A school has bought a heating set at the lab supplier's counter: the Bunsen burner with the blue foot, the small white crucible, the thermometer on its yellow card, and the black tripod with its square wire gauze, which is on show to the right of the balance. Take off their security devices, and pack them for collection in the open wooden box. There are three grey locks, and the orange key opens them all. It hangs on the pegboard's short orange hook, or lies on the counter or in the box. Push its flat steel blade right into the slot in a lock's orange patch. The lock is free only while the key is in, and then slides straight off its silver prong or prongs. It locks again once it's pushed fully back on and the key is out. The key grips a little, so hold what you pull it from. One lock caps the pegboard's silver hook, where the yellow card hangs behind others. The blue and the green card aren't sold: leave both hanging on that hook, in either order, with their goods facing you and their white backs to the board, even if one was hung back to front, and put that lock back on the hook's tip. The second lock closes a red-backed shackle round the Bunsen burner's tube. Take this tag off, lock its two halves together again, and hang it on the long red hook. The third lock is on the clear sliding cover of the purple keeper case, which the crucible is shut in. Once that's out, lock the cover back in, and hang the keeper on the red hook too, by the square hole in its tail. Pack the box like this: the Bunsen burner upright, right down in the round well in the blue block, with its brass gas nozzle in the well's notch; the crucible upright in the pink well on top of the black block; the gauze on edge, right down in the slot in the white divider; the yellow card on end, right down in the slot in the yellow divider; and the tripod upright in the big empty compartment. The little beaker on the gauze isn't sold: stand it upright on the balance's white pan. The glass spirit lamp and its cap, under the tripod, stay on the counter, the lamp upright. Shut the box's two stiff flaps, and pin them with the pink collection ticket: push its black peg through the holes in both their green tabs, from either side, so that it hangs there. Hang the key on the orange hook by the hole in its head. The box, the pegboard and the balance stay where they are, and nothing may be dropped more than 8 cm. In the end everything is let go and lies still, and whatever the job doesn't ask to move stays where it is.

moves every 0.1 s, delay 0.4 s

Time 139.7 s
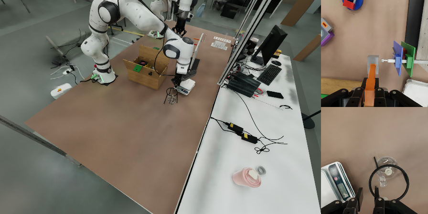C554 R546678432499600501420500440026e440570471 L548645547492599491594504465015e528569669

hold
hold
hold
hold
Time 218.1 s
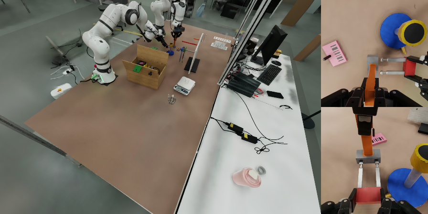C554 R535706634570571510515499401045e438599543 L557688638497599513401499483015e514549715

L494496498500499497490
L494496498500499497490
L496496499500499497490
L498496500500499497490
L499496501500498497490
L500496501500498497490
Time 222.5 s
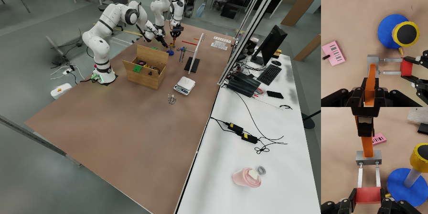C554 R535706634570571510515499401045e438599543 L554687637499599513402501483015e512549717

L498501500
hold
hold
hold
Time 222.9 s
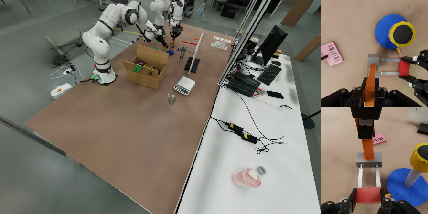C554 R535706634570571510515499401045e438599543 L553687637499599513401501483015e512549717

hold
hold
hold
hold
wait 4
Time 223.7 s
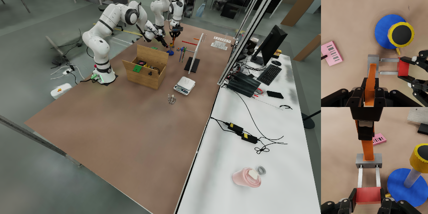C554 R535706634570571510515499401045e438599543 L553687636499599513402501482015e512549717

L497501500
L494500499
L491500499
L489500498500499501490
L487500498
L487500498
L489500498
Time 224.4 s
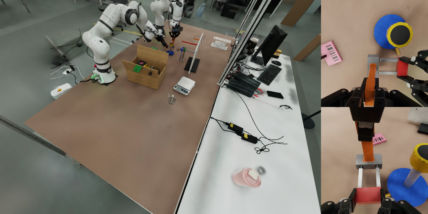C554 R535707634570571510515499401045e438599543 L552687636499599513402501482015e512549717

L492499499
R501498501 L494499499
R501498501 L495499499
R501498501 L495499499
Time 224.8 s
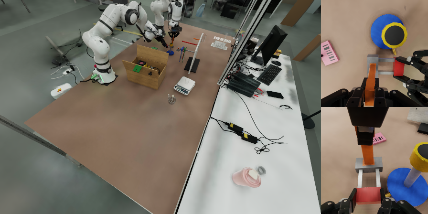C554 R535707633570571509514499401045e438599543 L549687636498599513402501481015e512549716

R501498501 L495499499
R501498501 L495499499
R501498501 L495499499
R501498501 L496499499
R501498500 L496499499
R502498500 L496499499
R502498500 L497499499
R502498500 L497499499
R502498500 L498499499
R502498499 L498499499
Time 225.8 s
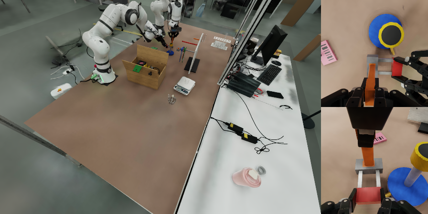C554 R535707634570571510515499401045e438599543 L548687636498599514402501481015e511549716

R503498499 L498499499
R503498499 L498499498
R503498499 L498499498
R503498499 L498499498
R503498499 L498499498
R503498499 L498499498
R503498499 L498496498
R503498499 L498493498
R502499499 L498490498
R502499499 L497487498
R502500498 L498483497
R502501497 L499480496
R501503495 L500476496
R501505494 L501473495
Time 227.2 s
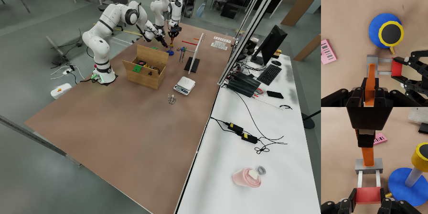C554 R535706634570571510515499401045e438599543 L548687636498599514402501481015e511549717

R501506494 L502473494
R501506494 L504475495
R500505495 L504482497
R498504497 L509489501
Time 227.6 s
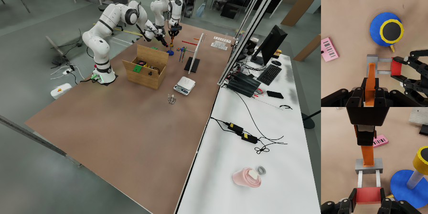C554 R535705635570570511515500401045e438599543 L548683637498599514402501480015e510549720

R495502501 L512495503
R495501502 L514497503
R495500503 L514498503
R495500503 L514498503
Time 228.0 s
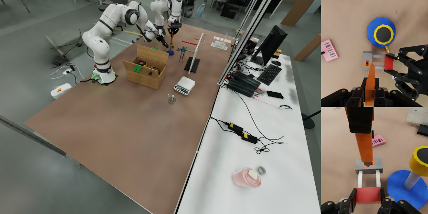C554 R537706633570570509514499401045e438599543 L546677635497599512402500480015e508549724

R496500502 L513498503
R497500501 L512499502
L509500502
L506501501
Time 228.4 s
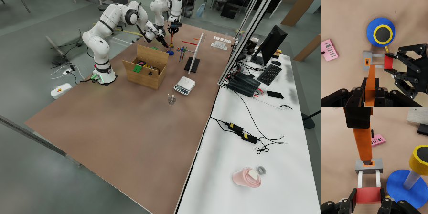C554 R536707633570570509514499401045e438599543 L546677635497599512402499480015e508549724

R500500498 L502502500
R500500498
hold
hold
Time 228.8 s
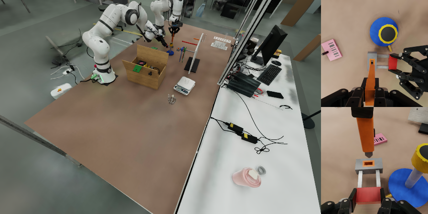C554 R536707634570571510515499401045e438599543 L549676636497599512402500481015e508549724

hold
hold
hold
hold
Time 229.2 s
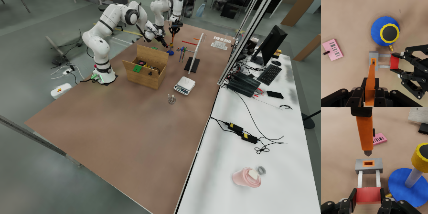C554 R536707634570571510515499401045e438599543 L549676636498599513402500482015e508549724

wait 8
R491490498 L501488501
R483482497500499500490 L501477501
R477467493495495500490 L504462509500499500490
R473454490490491500490 L506452518500497501490
R480446486480484499490 L514452535499495501490
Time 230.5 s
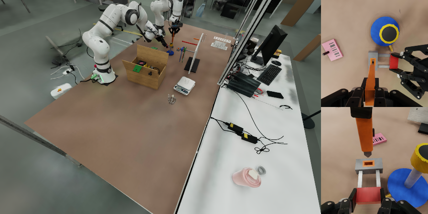C554 R536707634570571510515499401045e438599543 L549676636498599513402500482015e508549724

R488442480473480499490 L520455550499493501490
R498440475465475500490 L525462563498492502490
R501455477471480500490 L517476549498495502490
R504454476467477500490 L515480553497496502490
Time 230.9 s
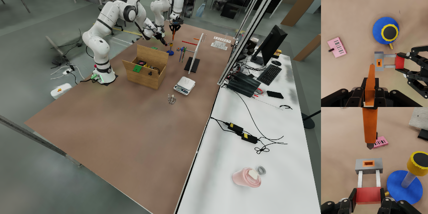C554 R531698633570571511522494403045e435592540 L550668637498599514402500480015e506549728

R502468482474482501490 L506490537
R503460481468478501490 L507490538499498501490e477512525
R505449480462473501490 L508489539499498502490e477513523
R508448476458469501490 L508490536499498502490
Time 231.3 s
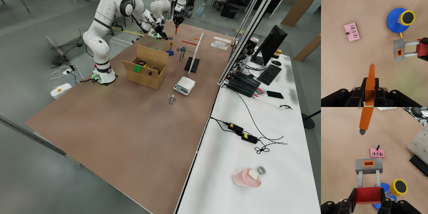C554 R531681629570571506543465417045e432581534 L559656651496599514405500470015e500552740

R511450474457468501490 L507491531
R516467470456467503490 L502495521
R518483466455466505490 L498499513
R521497462453464508490 L496502508
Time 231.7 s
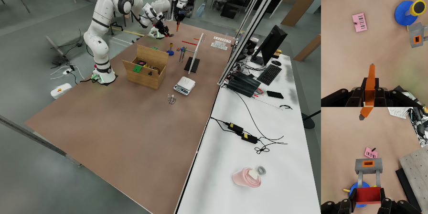C554 R533668623570572499561441447045e430576529 L562652661494599513406499465015e495555746

R523503459451463510490 L496503506
R523503458451463512490 L496503506
R522502460451463512490 L497502505
R520501465455466512490 L497501503
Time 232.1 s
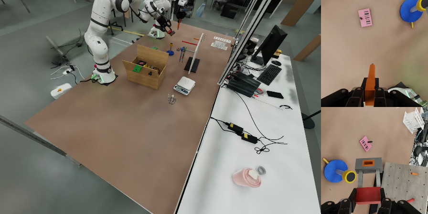C554 R539657614571570491570429504045e429572525 L565650666494599512407499463015e492556749

R518500470459469511490 L498500501
R515500476466474509490
R514499481471478507490
R513499485479483505490
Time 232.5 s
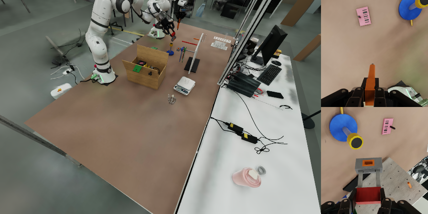C554 R546657600569570483562454563045e432572522 L564651667493599512406498465015e491557749

R512499488484488503490
R521499489491493502490
R530499489495497500490
R533499491
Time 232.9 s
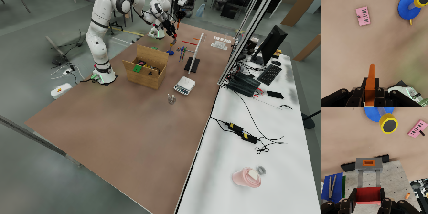C554 R551657592568569477543487589045e433571520 L564651668493599512406498466015e491557750

R535500495
R528502502
R521503507
R516503510
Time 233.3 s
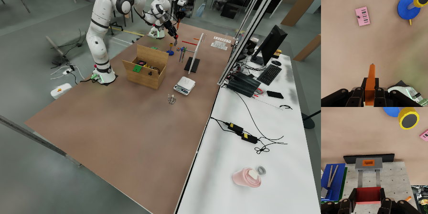C554 R554657586568568475536499593045e434572518 L563651667493599512406498466015e491557751

R514502511
R513501510
R513501510
R512502509
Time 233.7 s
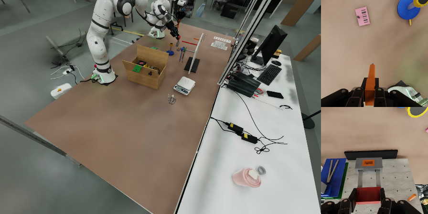C554 R559657583568568474536500593045e436573518 L563651667493599512406497466015e491557751

R509501507
R505500505
R502498503
R499497502
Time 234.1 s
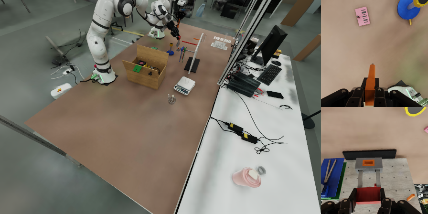C554 R560657584569568474536499593045e437574518 L563651667493599512406497466015e491557751

R498498500
R497499499
R498500497
R498500497
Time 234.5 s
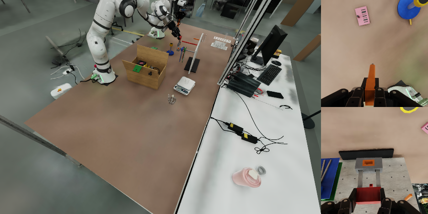C554 R563658586569568475536498593045e439576519 L563651667493599512406497466015e491557750

R498500497
R498500497
R498500497
R498500497
R507501493
R516501490
R530502485
R543502484
R553503485
R558504487
